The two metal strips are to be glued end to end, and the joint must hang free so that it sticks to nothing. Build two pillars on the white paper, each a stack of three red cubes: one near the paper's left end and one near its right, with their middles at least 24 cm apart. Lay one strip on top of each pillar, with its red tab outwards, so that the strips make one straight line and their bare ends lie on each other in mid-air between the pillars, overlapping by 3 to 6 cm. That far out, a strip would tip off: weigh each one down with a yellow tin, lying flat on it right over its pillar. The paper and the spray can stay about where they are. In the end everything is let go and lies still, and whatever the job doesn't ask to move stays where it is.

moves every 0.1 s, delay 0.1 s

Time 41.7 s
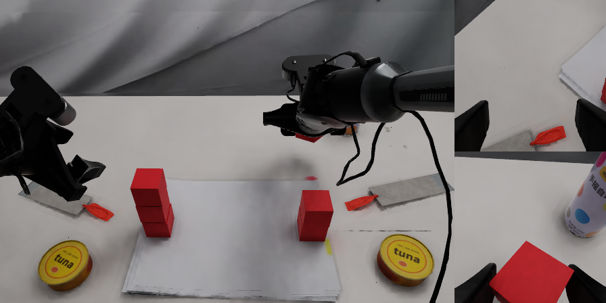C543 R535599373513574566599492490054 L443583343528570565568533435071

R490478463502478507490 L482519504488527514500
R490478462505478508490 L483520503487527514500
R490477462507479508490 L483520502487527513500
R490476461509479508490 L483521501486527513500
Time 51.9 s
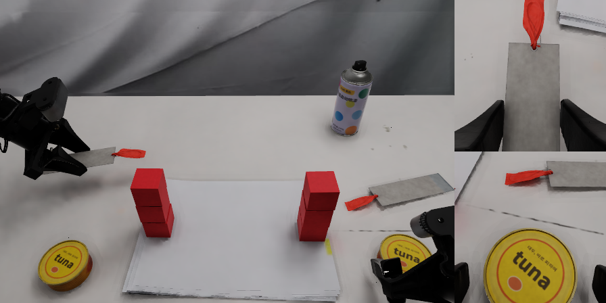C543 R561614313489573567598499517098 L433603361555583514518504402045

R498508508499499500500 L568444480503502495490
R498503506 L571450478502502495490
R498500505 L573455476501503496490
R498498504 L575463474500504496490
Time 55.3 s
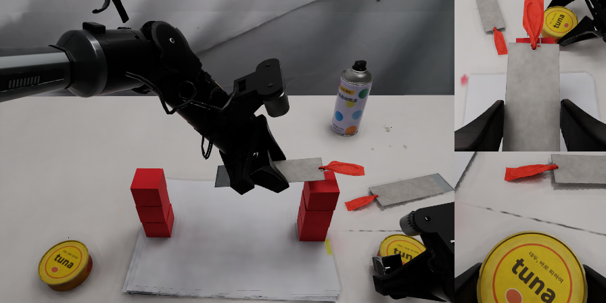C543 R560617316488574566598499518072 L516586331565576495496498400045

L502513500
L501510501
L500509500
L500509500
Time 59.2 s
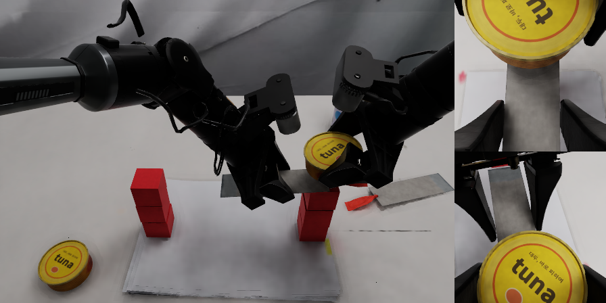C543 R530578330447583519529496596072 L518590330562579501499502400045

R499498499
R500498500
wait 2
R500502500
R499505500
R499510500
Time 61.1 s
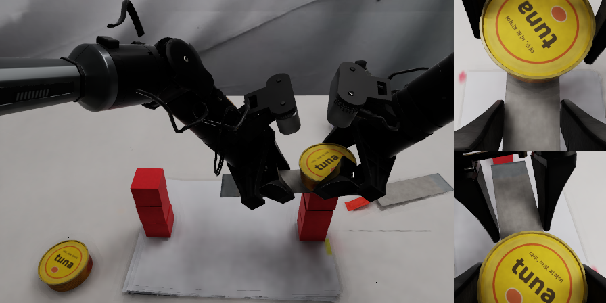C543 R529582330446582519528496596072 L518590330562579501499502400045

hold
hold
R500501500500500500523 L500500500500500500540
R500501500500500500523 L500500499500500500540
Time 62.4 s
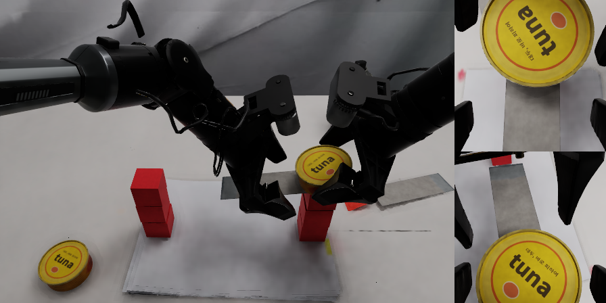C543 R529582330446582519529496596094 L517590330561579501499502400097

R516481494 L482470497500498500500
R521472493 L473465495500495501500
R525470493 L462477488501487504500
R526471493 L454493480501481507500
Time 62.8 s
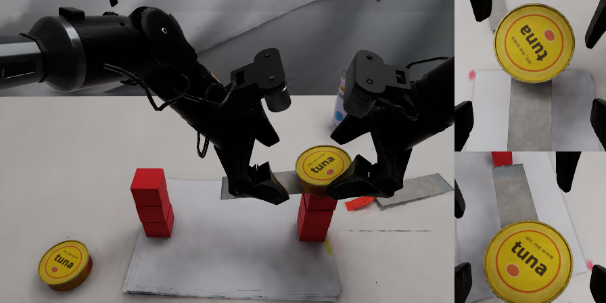C543 R533577329445582519529497596094 L512580329562579504502503400097

R525481497501498497500 L448507475502476507500
R523490502502497496500 L444512475506472505500
R527503511503496495500 L443513477508472502500
R533514518503494493500 L442514478510472499500
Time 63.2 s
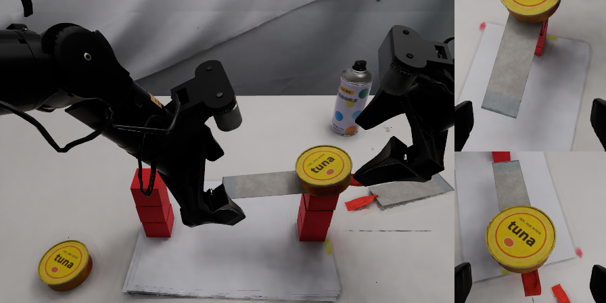C543 R540572329446582520528495596094 L495580321552583521528507404097

R536525522502492492500 L441516483511472497500
R536530522502491491500 L440518486512472495500
R534532521501489491500 L440520491511473493500
R532533520500489491500 L440521494511473491500
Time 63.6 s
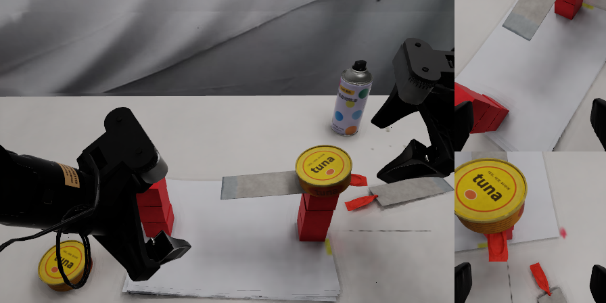C543 R550580336451585518520491598094 L475585313543578546556516419097

R531535519499488491500 L441522499509473490500
R530537518498487491500 L442523502508472490500
R529539516498486491500 L445524505505472490500
R528540515497486491500 L446524506503472489500
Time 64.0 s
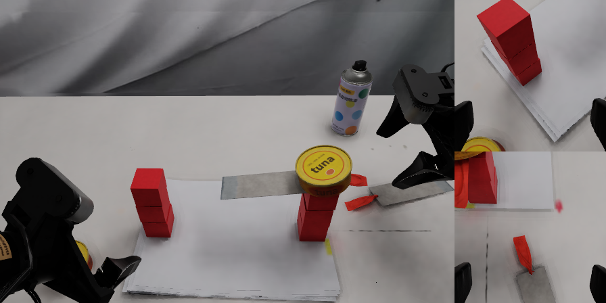C543 R559592343457589512506490599094 L456593312533570564580516442097

R523532511497488492500 L449523506501473489500
R519524508497491494500 L453525504499474488500
R513512502498494496500 L464521502499479490500
R508504499498497498500 L473516501499484492500
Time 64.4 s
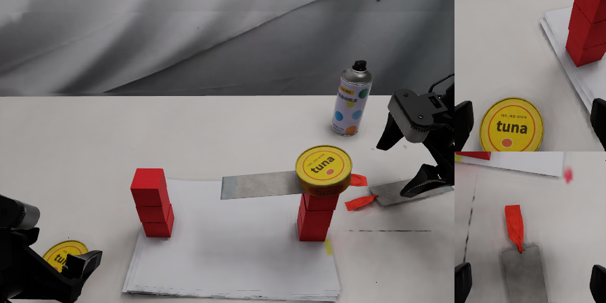C543 R565603348463593505494492600094 L439600314519566573595506470097

R506500498 L485510500499491495500
R505499498 L493506499499496498500
R504500497 L498504497
R504500497 L499504497
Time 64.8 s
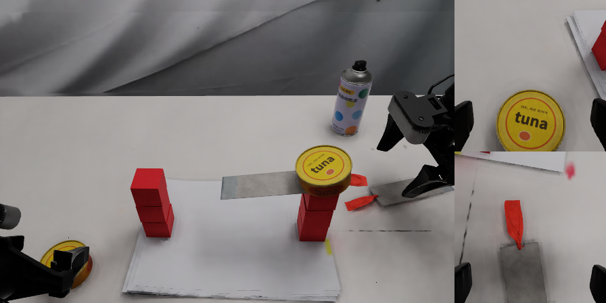C543 R566604348463593504492493599094 L434603315514565574598500481097

R504500498 L499504497
R503500499 L498504497
L499504497
L499502498
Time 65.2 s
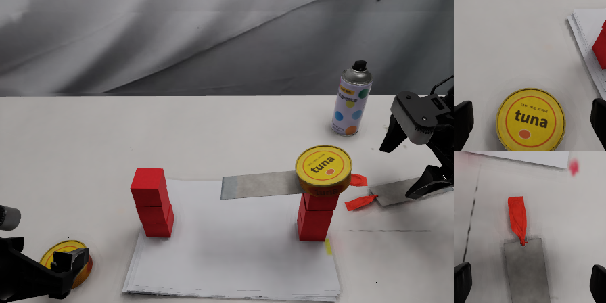C543 R567604348464593503492494599094 L434603314514566574598500481097

hold
hold
hold
R497510499499499498478 L500504501
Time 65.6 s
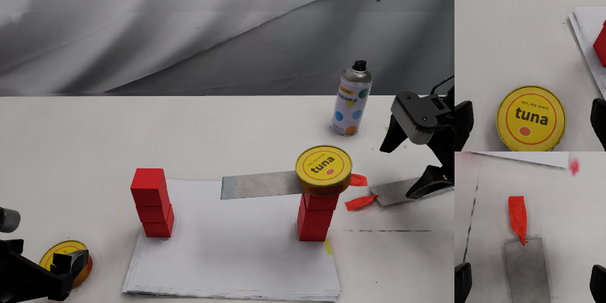C543 R567604347464593503492494599094 L434603314514566574598500481097

R495520498498498497478 L501508501498501501500
R493531498497497496489 L501513503497501501500
R491538498497497495500 L501516504496500501500
R491534501498499497500 L501517506496500501500
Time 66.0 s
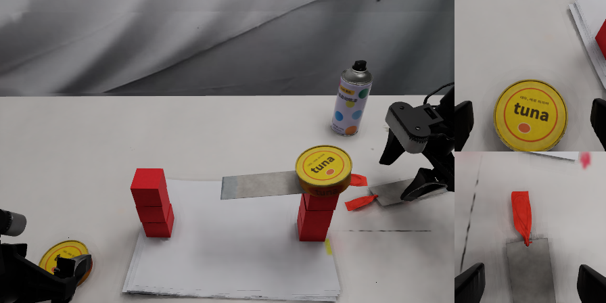C543 R566610347466594499490497599073 L434607314514569571598500481097

R492527503 L501516508496500501500
R493515512500504502500 L501515509497500501500
R492506520501508505500 L501515510497500501500
R493500530501513509500 L501512510
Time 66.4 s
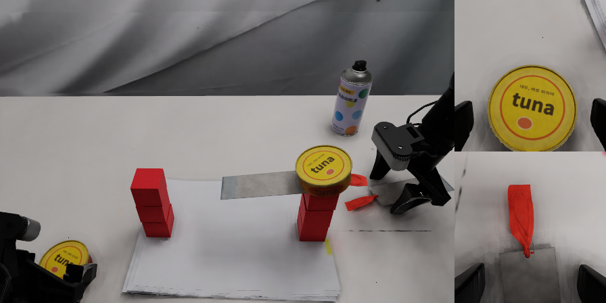C543 R565618348467594497489500599073 L433614314513574566598500481097

R494497536501518512500 L502508509499500501500
R499496536501520514500 L502503508
R503496535501520515500 L502500507
R505496529501517513500 L502498505
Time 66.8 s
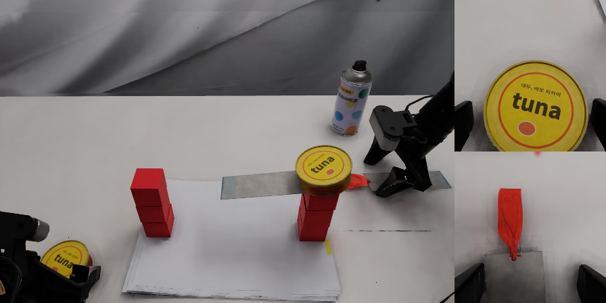C543 R564619359457590505506498600073 L433617315512576565598501482097

R506496524501515512500 L502497505
R513497509501509509500 L502497505
R519497497501505508500 L502497505
R524498490501502506500 L502498504
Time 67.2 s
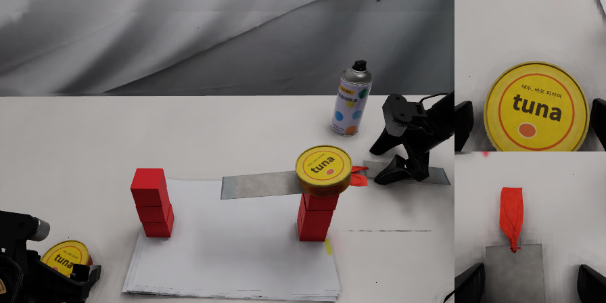C543 R568619365449585512521499598073 L433617316511575565598501482097

R525500486501501506500 L502499502
R517501489501500504500
R510502492
R503502496
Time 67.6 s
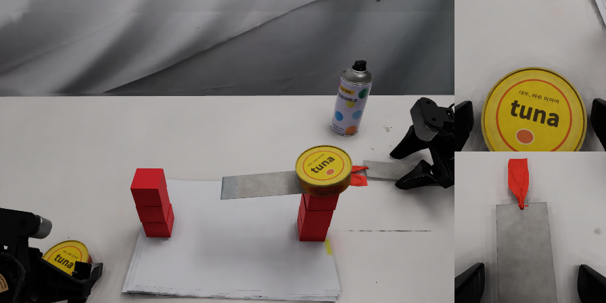C543 R576619362445582514522499597073 L434617316512575565598501481097

R500502497
R499502498
R500502498
R500502497
R499502498
R500502498
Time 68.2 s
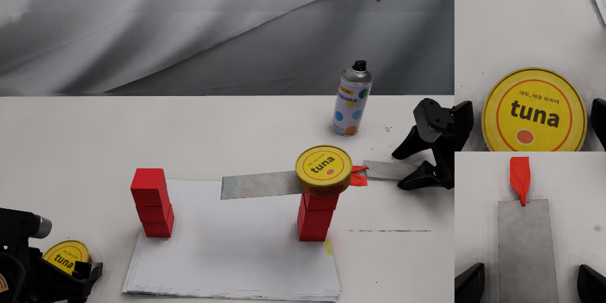C543 R577619361444582514522498598073 L434617316512575565598501481097

R500501498
R499501499
hold
hold
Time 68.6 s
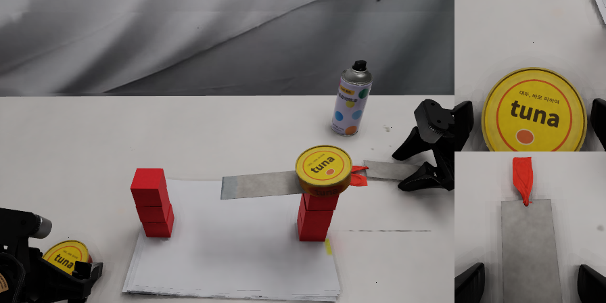C543 R577619361444582514522499598073 L434617316512575565598501481097

hold
R500501501500500500460 L500500500500500500460
R500501501500500500460 L500500500500500500460
R500501501500501500460 L500500500500500500460
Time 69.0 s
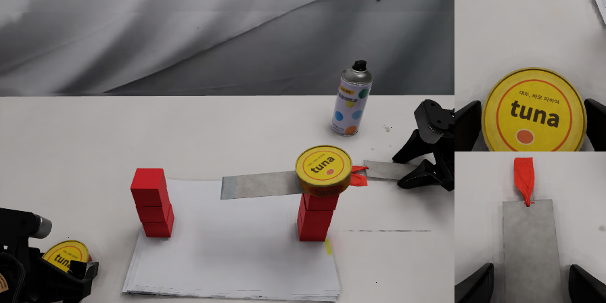C543 R577619361444582514522499598052 L434617316512575565598501481078

R500501501500501500460 L500500500500500500460
R501501501500501500460 L500500500500500500460
R501501501500501500460 L500500500500500500460
hold
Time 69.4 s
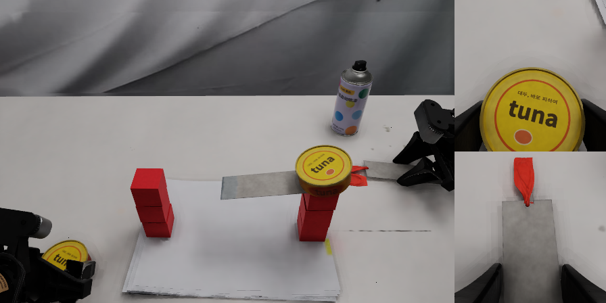C543 R577619361444582514522499598046 L434617316512575565598501481073

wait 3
R500494500501500500490 L500491500
R500487500 L500482500
R493474501503500499490 L503468501500503502490
R486462503505501499490 L507459501501507505490
R467448506506501500490 L512458500500512508490
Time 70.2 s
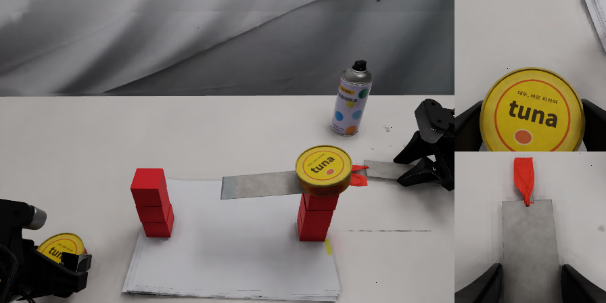C543 R576617360444582515523498597046 L434610317512574566598502480073

R448441508506501501490 L516461499499516511490
R435439508506502503490 L519465499497519511490
R430438508506503504490 L520466499496521511490
R431439509506503505490 L522466499495522507490
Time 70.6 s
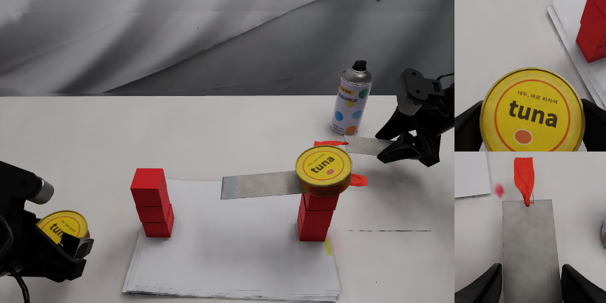C543 R562602363445581520525493597046 L440598318515577562592513462073

R432438509505503505490 L524466498494523503490
R432437509505503504490 L524467498494523500490
R433435509506504504490 L523467498495523498490
R433436506506503503490 L521468499496522496490
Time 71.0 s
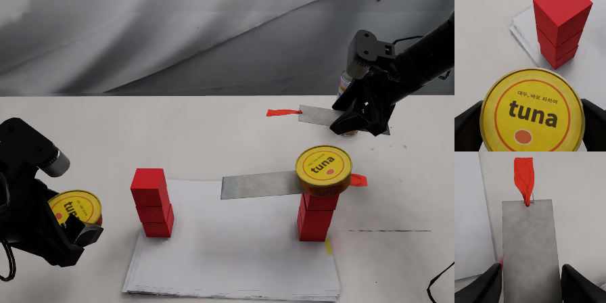C543 R540587365443579524529491595046 L448587318527581552578513439073

R433438504506503503490 L520470498496522494490
R433447493504501502490 L516478498496518494490
R433456483502499502490 L513484497497515495490
R442477467499495501490 L507491497498508497490
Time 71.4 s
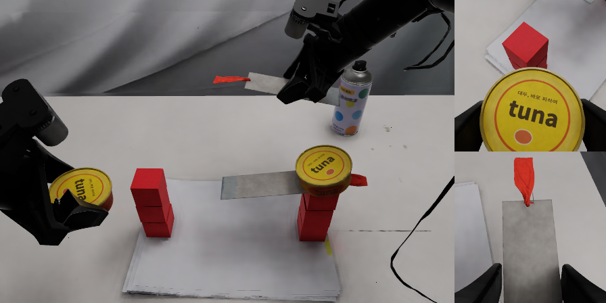C543 R517572366442577528531489595046 L454578319542581542563508423073

R450492456497492500490 L503495497498504498490
R461510447495490499490 L501497498
R468521443494490498490 L500498499
R465522450496491499490 L500498499
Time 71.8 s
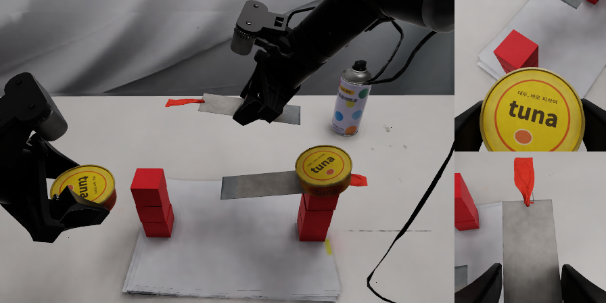C543 R501575351442579517523496597046 L455577318545581539559506419073

R458518458498492500490 L500498499
R460506473500495502490 L500498499
R465498483501498503490
R478494493501500503490
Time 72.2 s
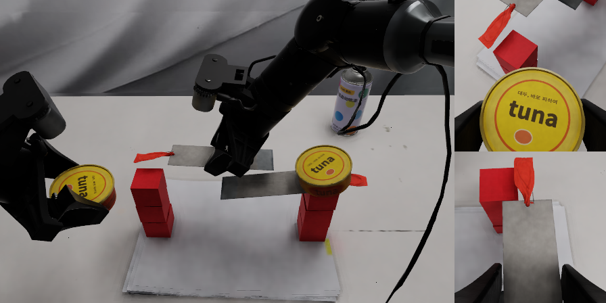C543 R490584338443581509514500599046 L455577318546581538559505419073

R488493497
R494492499
R496491499
R496492498
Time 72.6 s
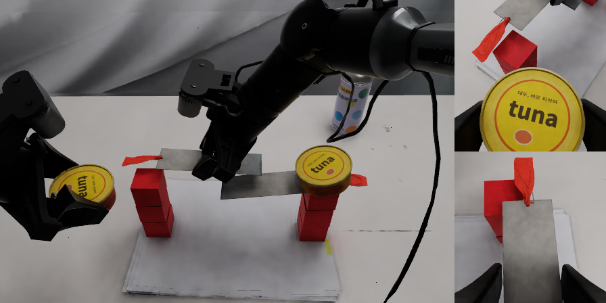C543 R487584337442581509515500599046 L455577318546581538559504419073

R496491499
R496492499
R497493499
R498493499
R498494500
R499495500
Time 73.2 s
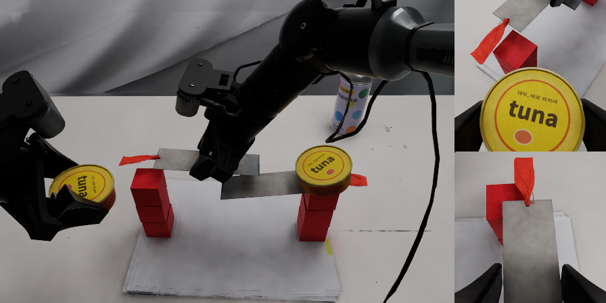C543 R486584337441581509515500599046 L455577318546581538559504419073

R500496500
R500498500
hold
hold
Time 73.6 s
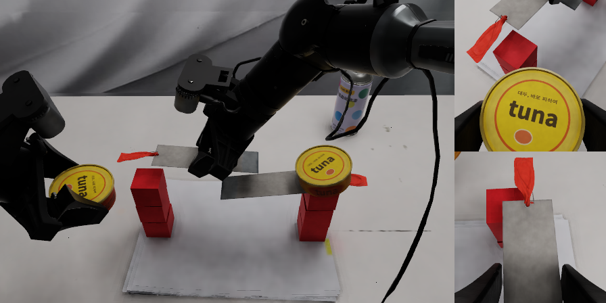C543 R486583337441580510515499599046 L455577318546581538559504419073

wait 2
R496503494
R492506490499499500490
R488511486 L507500506500505500490
R487516486499499499490 L513501513500510500490
R491515492 L521501523500517500490
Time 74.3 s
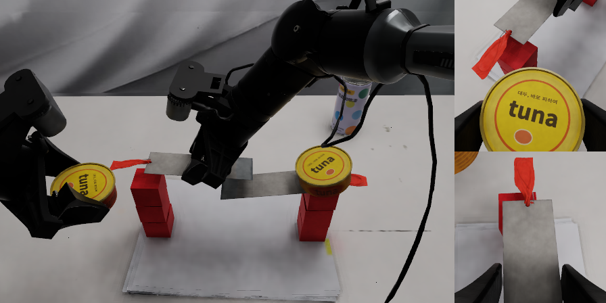C543 R483584334441580508513500599046 L456577319547580537557504418073

R496513497 L527502528500521500490
R500511501 L531504529500524500490
R501510502 L531506527500524500490
R501508502 L523512517500518500490
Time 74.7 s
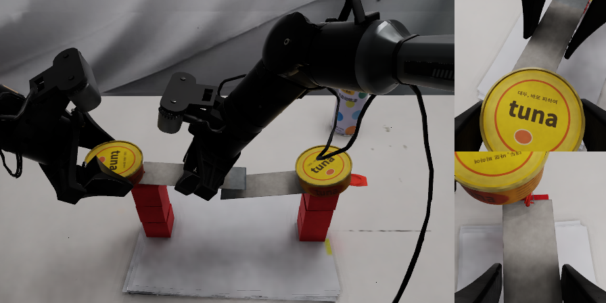C543 R481586332441580507513500599046 L463577330553580527538505408073

R501508502 L515517508499512500490
R501507501 L508516501499506500490
R501506501 L505513498499503500490
R500503501 L504507498
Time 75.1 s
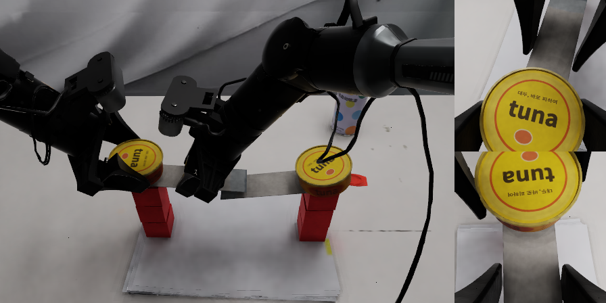C543 R482587332441580508513500599046 L467582334556580519526505404073

L503505497
L503505497
L502505497
L502505497
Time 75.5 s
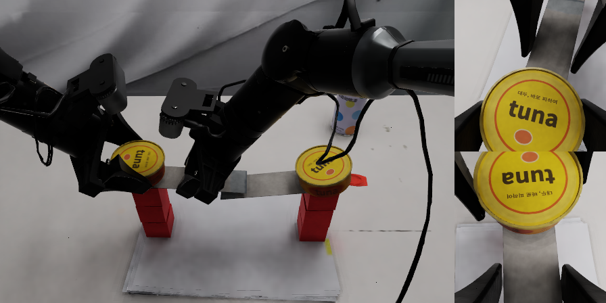C543 R482588332441581508513500599046 L468582334557580519525505403073

L501504497
L501503498
L500502499
L500502499
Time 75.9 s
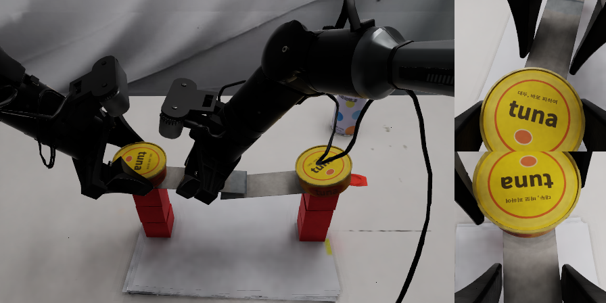C543 R482588332441581508513501599046 L468583334557580519525505403073

L500502499
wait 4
R500499500501500501520 L500501499500500500522
R500499500501500501520 L500501499500500500522
R500500500500500500516 L500501499500500500518
hold
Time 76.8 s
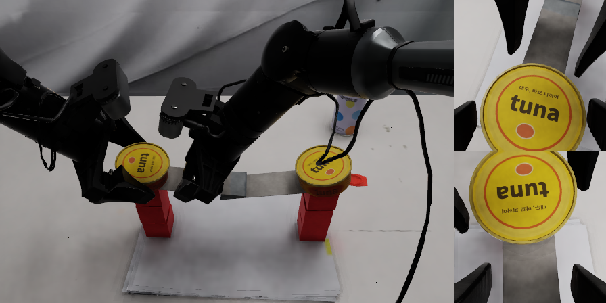C543 R481588333441580508513500599063 L468584333557580518525504403092

L500498502
L500498502
L500498501
R506491498 L494491499
R511481498 L489484497
R518469493 L481474494
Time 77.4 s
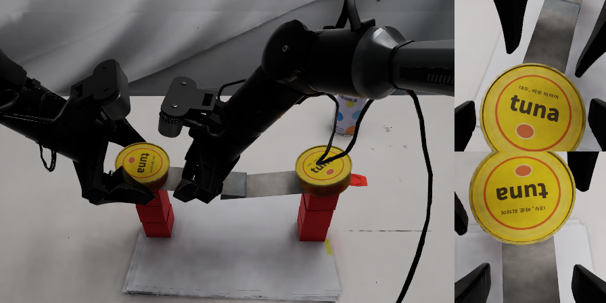C543 R481587332441580508514500599064 L468583333557580518525504403093

R525462491 L474466492
R534468481 L471464485501499501500
R542478470 L470465479502498501500
R549490458 L471471467505496500500
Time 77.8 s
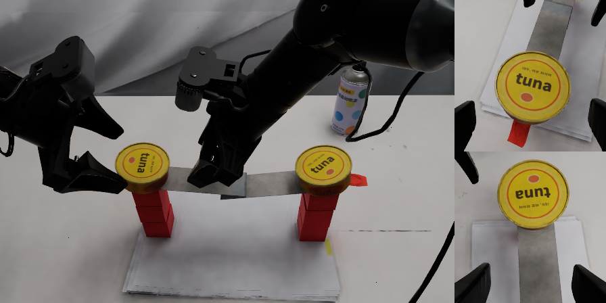C543 R489576328440580508514500599064 L460573331557580521526506404093

R551494453 L471477456506494500500
R552493450 L476485458505495500500
R551492450499499500500 L482488466504496500500
R551492449 L489493480
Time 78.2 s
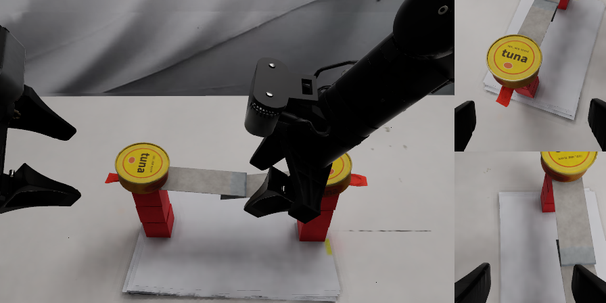C543 R507573313441580509514499599064 L452565319555578530532513406093

R551492449 L495497489
R542494457 L498499494
R532496466 L498500495
R517498480 L499500496
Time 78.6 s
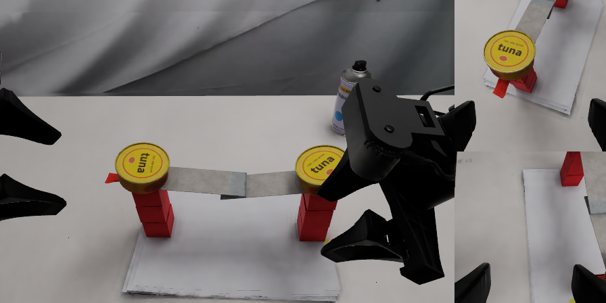C543 R523570299442581509515499599064 L450564316555577533534515407093

R507499489 L499500496
R501500495 L499500497
R499500497 L499500498
R499500497
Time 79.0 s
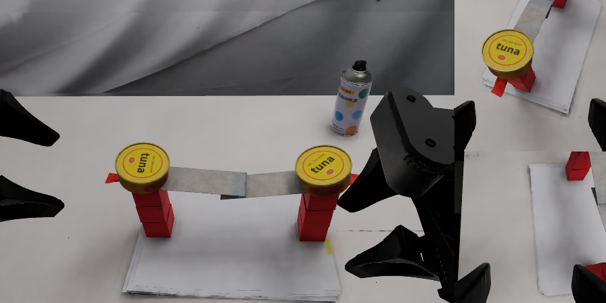C543 R526569296442581509514499599064 L450564316555577532534515407093

R499500497
R500500497
R500500498
hold
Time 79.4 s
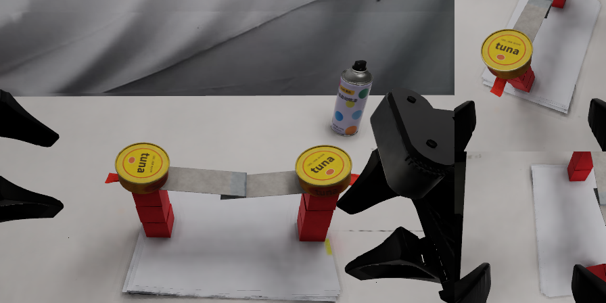C543 R526569295441580508514500599064 L450564315555577532534514407093

hold
hold
hold
hold
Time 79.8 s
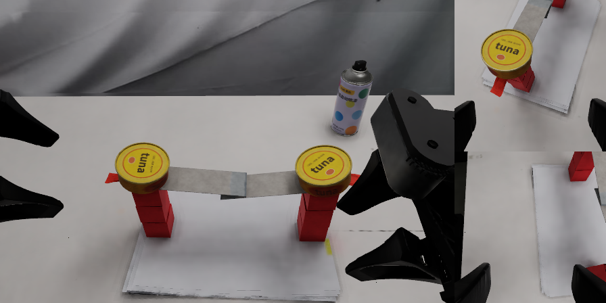C543 R526569295441580508513500599064 L450564315555577532534514407093

hold
hold
hold
hold
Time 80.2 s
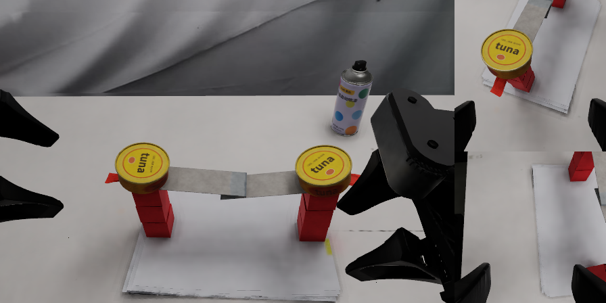C543 R526569295441580508513500599064 L450564315555577532534514407093

hold
hold
hold
hold
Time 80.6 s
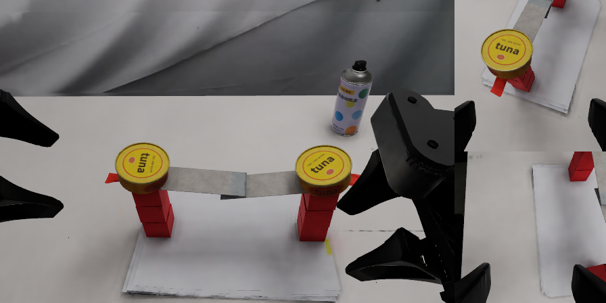C543 R526569295441580508513500599064 L450564315555577532534514407093

done
